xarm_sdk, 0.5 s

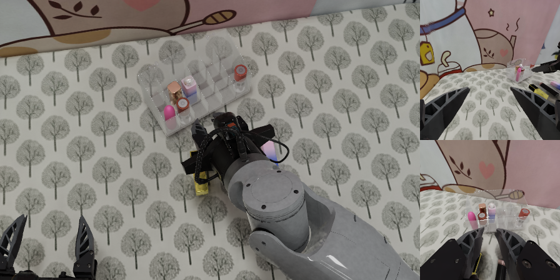R 504 -57 85, 80 24 -55, 27 -96 -2, 26. L 363 194 135, 96 -17 -24, -18 -98 -2, 79. Camera 150 -5 952, 35 -5 -93, -15 -99 0
right.set_servo_cartesian([504.4, -57.3, 85.1, -177.5, -56.9, 13.8])
right.set_gripper_position(280)
left.set_servo_cartesian([363.0, 193.6, 134.7, -174.4, -76.0, -15.9])
left.set_gripper_position(850)

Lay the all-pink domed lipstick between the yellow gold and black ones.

right.set_servo_cartesian([502.4, -13.7, 94.9, -179.5, -61.9, 22.9])
right.set_gripper_position(267)
